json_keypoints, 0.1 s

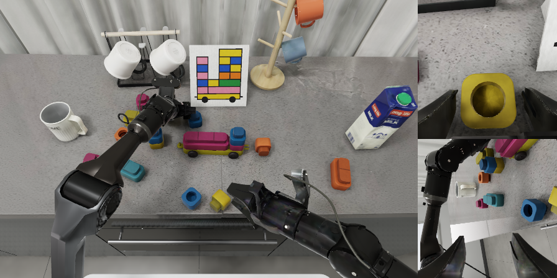R 195 -63 188, 57 72 -41, -17 -38 -91, 47. L 548 113 27, 64 -1 -77, -2 -100 0, 60. Camera -3 5 697, 55 -1 -84, 0 -100 1
{"right": {"points": [127.2, -149.4, 237.5, 200.9, -50.6, 219.0, 189.4, -76.3, 157.9]}, "left": {"points": [471.5, 114.0, 119.5, 547.5, 72.7, 27.2, 548.9, 152.8, 27.3]}}

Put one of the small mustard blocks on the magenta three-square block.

{"right": {"points": [127.2, -149.4, 237.3, 200.8, -50.7, 218.6, 189.4, -76.3, 158.0]}, "left": {"points": [472.4, 114.0, 119.4, 548.1, 93.6, 26.6, 548.8, 131.5, 26.6]}}
